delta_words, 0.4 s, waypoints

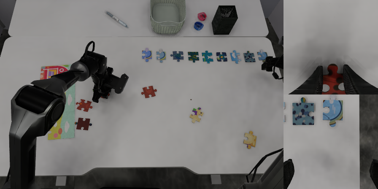R 543 782 492, 0 93 37, 100 0 0, 99. L -125 850 404, 6 100 -2, -34 0 -94, 24. Camera 863, 2 91 42, 100 -2 0

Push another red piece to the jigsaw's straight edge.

R right 0 open 1 L left 30 down 3 away 13 tipnear 1 ccw 12 open 1
